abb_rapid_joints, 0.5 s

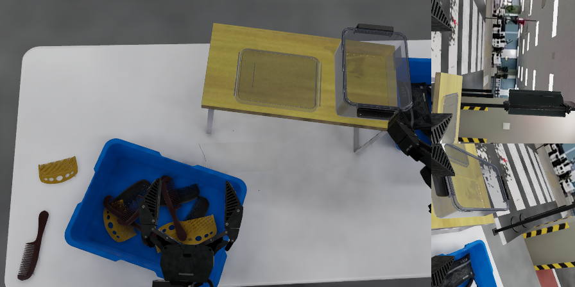R joints -8 -21 11 -122 -62 39 -48, 575 -186 236, 89 3 -46, -12 -95 -30, 108. L joints 27 5 1 -121 7 -7 0, 460 222 250, 100 -3 8, -4 -100 5, 108. Camera 294 210 869, 33 -4 -94, 0 -100 4
T_ROB_R: MoveAbsJ [-8.3,-21.1,10.7,-121.9,-62.1,38.8,-47.7], vmax, fine, tool0;
T_ROB_R: g_MoveTo 107.8;
T_ROB_L: MoveAbsJ [27.2,5.4,1.4,-121.4,6.8,-6.7,-0.4], vmax, fine, tool0;
T_ROB_L: g_MoveTo 107.8;

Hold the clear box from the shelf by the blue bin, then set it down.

T_ROB_R: MoveAbsJ [-25.2,-25.6,17.5,-118.2,-78.4,52.3,-67.1], vmax, fine, tool0;
